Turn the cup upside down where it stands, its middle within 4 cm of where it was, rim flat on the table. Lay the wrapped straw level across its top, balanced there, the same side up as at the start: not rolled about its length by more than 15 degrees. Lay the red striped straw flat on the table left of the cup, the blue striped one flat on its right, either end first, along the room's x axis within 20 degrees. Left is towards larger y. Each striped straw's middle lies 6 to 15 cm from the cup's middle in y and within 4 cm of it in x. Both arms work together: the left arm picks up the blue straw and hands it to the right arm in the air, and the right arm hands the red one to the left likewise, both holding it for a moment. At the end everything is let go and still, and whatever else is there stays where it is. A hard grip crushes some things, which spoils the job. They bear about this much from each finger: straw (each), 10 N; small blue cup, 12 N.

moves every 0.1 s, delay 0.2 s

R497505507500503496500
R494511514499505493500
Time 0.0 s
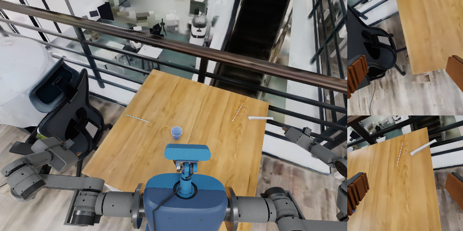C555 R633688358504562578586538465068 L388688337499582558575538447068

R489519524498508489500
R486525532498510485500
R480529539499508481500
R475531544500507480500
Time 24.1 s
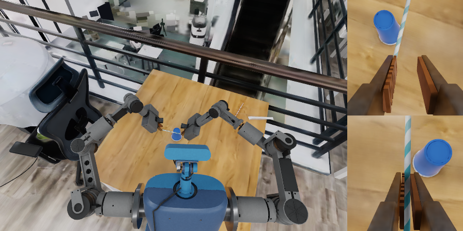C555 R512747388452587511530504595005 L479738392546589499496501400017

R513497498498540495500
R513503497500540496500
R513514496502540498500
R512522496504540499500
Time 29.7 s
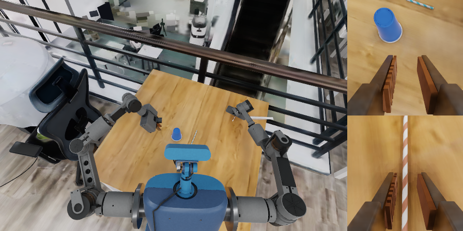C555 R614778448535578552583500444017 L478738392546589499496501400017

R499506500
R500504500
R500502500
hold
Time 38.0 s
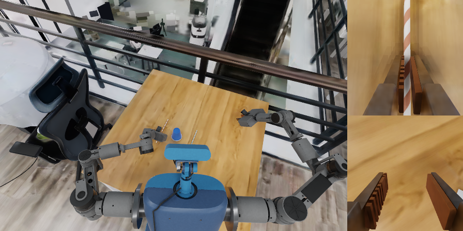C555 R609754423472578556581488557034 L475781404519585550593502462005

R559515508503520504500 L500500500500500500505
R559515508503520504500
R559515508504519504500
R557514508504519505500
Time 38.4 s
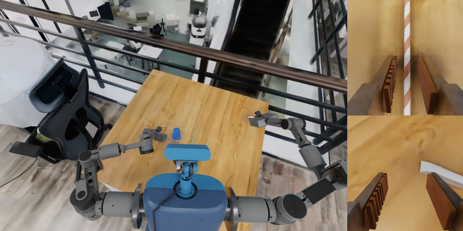C555 R630760426483575564594492534034 L475781405519585550593502462017

R549514506504516505500
R540513505503513504500
R524513502502508502500
R511513501501503501500
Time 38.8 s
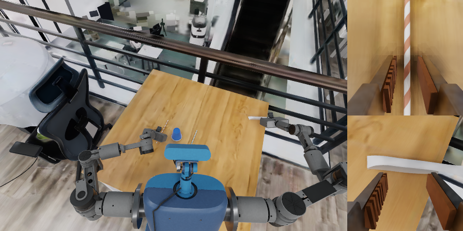C555 R656766429498570572600498505034 L475781405519585550593502462017

R504508500
R501503500
hold
hold
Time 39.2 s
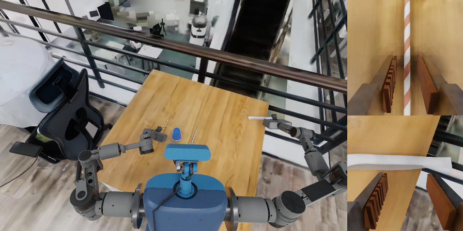C555 R661770429501569573600500499034 L475781405519585550593502462017

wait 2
R503503508 L499492498
R506506516 L498484495
R507509525500499500500 L493473491
R508511530500498500500 L488465487499499500500
R507512532 L477462481496499501500
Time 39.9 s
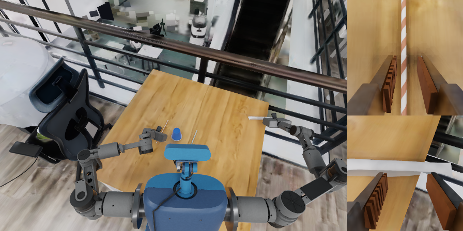C555 R663772434500569573600499500034 L475777403519585550592501462017

R507512532500499501500 L468463476494499502500
R503513522 L469468479495500502500
R498514512 L474472482496500502500
R499512505 L481480487
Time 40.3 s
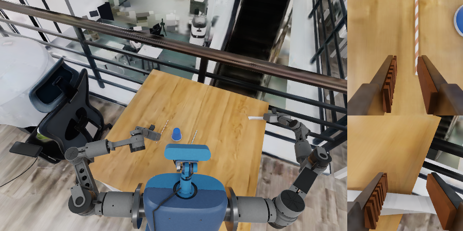C555 R668776446499568573600499502034 L465762394517588545593501462017

R498509501 L488487492499500500500
R499504495497499500500 L494494496
R500500491494499500500 L498498499
R499500488491499499500
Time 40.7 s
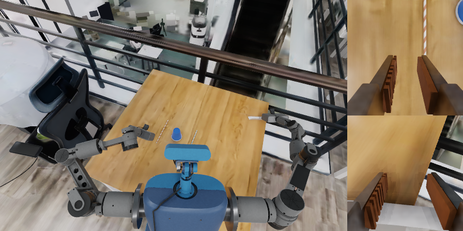C555 R668781448498569572600500502034 L457755390516589542593501462017

R498501486490499499500
R498501480489499499500
R498500476488500499500
R499500472487499498500
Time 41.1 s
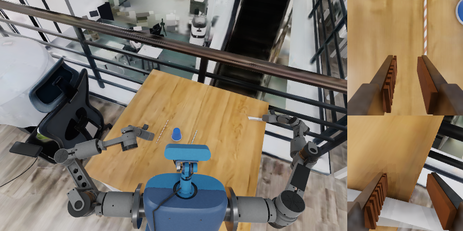C555 R667781442498578563600500503034 L457754390516589542593501462017

R498501470487499498500
R498501469488499499500
R498501469490499499500
R498501470493499499500
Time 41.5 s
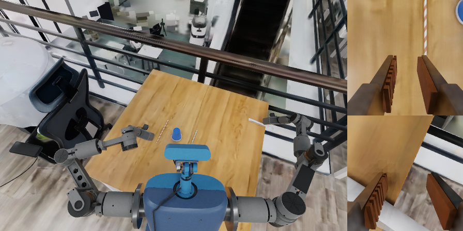C555 R666781431498588547600500504034 L457754390516589542593501462017

R498500471496499499500
R499500475
R501501478
R500494484500499500500
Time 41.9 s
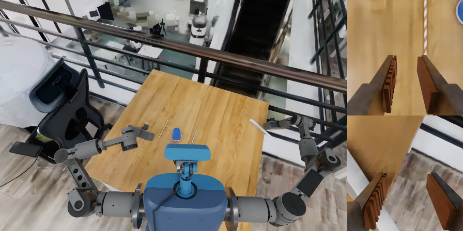C555 R663782419498592539600500505034 L457754390516589542593501462017

R500487488
R494480490500486500500
R489475489500473500500
R485477490500470501500
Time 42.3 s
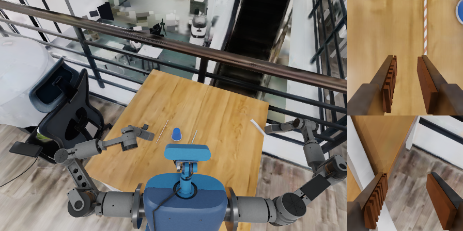C555 R662779412496592538599499511034 L457754390516589542593501462017

R483480491500471501500
R488490493500480501500
R493499496500489500500
R497502498500495500500
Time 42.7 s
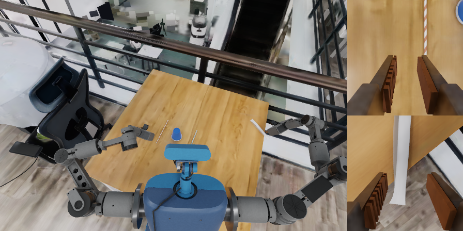C555 R657770407481593533586499551034 L457754390516589542593501462017

hold
hold
hold
hold
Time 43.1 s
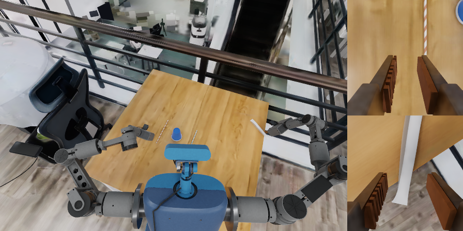C555 R655770407479592532582499557034 L457754390516590542593501462017

R500509499500503500500
R501518497500506500500
R502523497500507500500
R502525497500507500500
R501518498500504500500
R500511499
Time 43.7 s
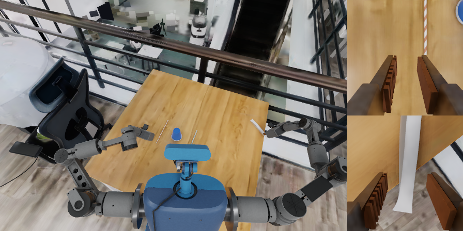C555 R655777406481592534587500550034 L457754390516590542593501462017

R500506500
R500504500
hold
R500500500
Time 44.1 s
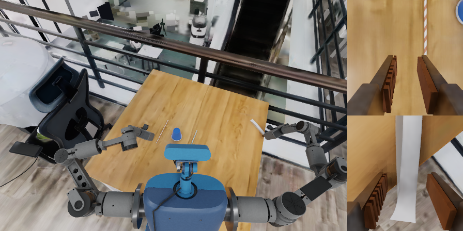C555 R656782406482592534588500548034 L457754390516590542593501462017

R500500501500500500480
R500500501500500500480
R501499500500500499492
hold
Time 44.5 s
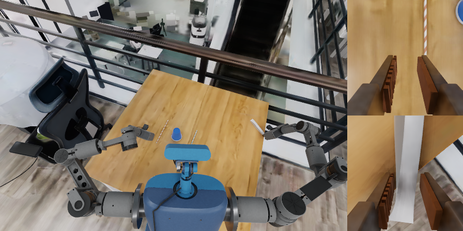C555 R655782406481592534588500548020 L457754390516590542593501462017

hold
hold
R500500500500500500507
hold
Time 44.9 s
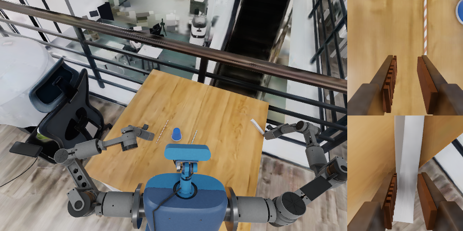C555 R655782406482592534588499548018 L457754390516590542593501462017

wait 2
R501492499
R502483497
R489478499500499501500
R475476502500498501500
R457482506500496501500
R445488509500495502500
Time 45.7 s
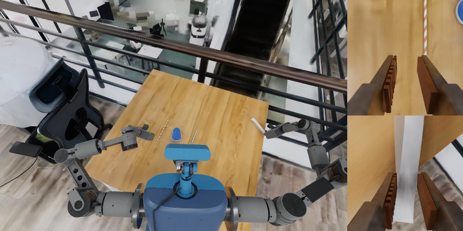C555 R653775405481592533587500548018 L457754390516590542593501462017

R440490509500494502500
R440490508500494501500
R440490506500494501500
R440489504500494501500
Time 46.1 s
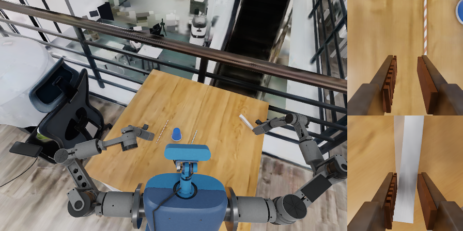C555 R633770409477592532585502553018 L457754390516590542593501462017

R439489502501494500500
R439490501501494500500
R440490500500494500500
R439489499500494500500
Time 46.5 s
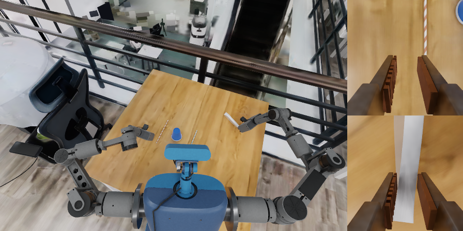C555 R605766411474592530579503561018 L457754390516590542593501462017

R439489497500494500500
R439490495500494500500
R439490493500495500500
R440490492500495499500
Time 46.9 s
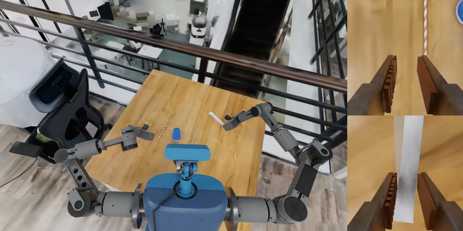C555 R579761411471592528574503567018 L457754390516590542593501462017

R440490490501494499500
R439491489501494499500
R441491488500494499500
R442491486500494499500
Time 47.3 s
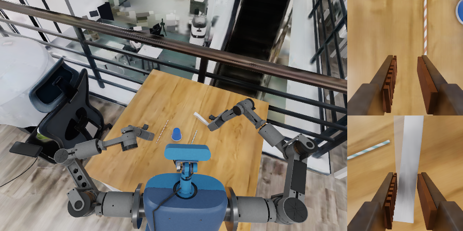C555 R558758409470592526570502572018 L457754390516590542593501462017

R450493487501496499500
R458495488501496499500
R471496491500497499500
R480497494
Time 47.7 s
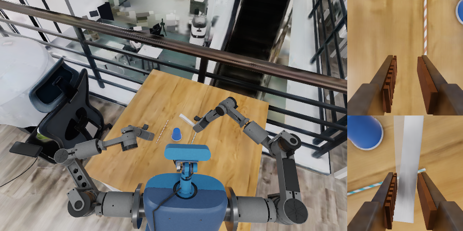C555 R532754404470592525564500577018 L457754390516590542593501462017

R490498497
R496500498
hold
hold
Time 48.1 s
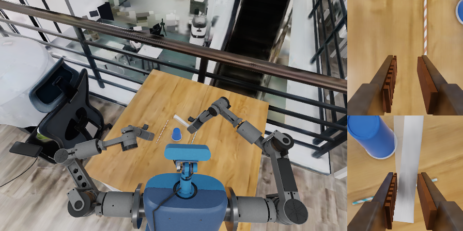C555 R525753402470592524562499578017 L457754390516590542593501462017

R493502494
R485504488
R476506482
R471507479
R476509482
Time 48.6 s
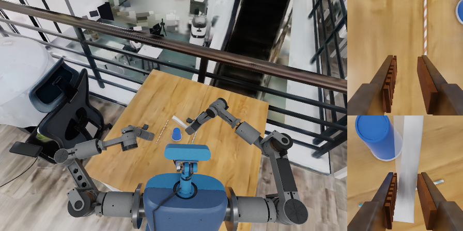C555 R521754400470592525563500577017 L457754390516590542593501462017

R483511487
R493511494
R499510499
R501507501
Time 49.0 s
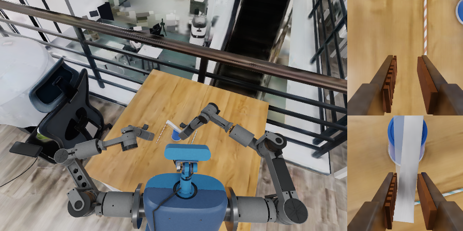C555 R512758394470592525563499578017 L457754390516590542593501462017

R500504500
R500502500500499500517
R500501500500499500517
R500500500500500500505
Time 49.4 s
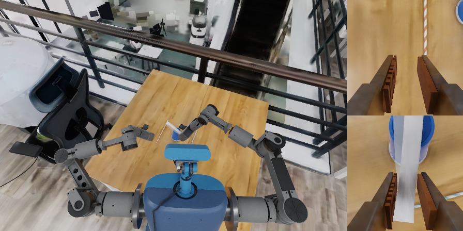C555 R512760393470592524563499578017 L457754390516590542593501462017

hold
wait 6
R501491499
R502483498
R509476493
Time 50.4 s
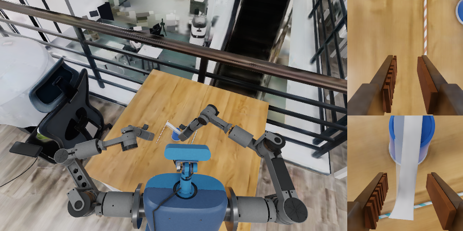C555 R512760393470592524562499578034 L457754390516590542593501462017

R515473488
R529478480
R539483471
R538486473
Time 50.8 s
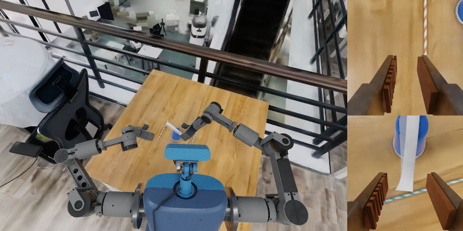C555 R517751388470592524562500578034 L457754390516590542593501462017

R533488478
R523491484
R516494490
R508497495
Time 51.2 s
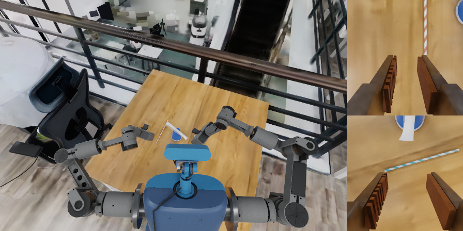C555 R531746377470592524562499578034 L457754390516590542593501462017

R502499499
hold
hold
hold
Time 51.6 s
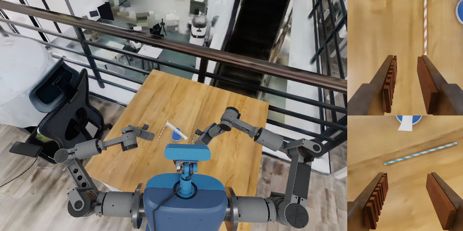C555 R534744375470592524562499578034 L457754390516590542593501462017

hold
hold
hold
hold
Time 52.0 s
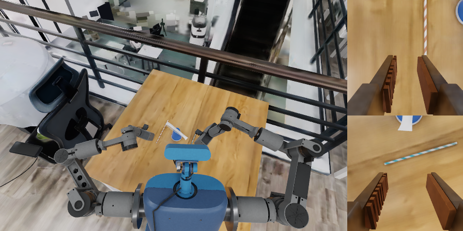C555 R534744375470592524562499578034 L457754390516590542593501462017

hold
hold
hold
hold
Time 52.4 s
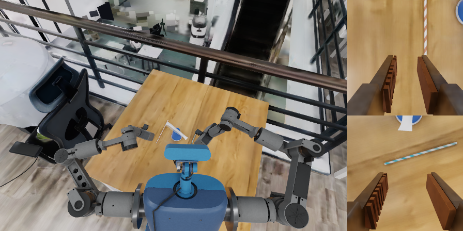C555 R534744375470592524562499578034 L457754390516590542593501462017

hold
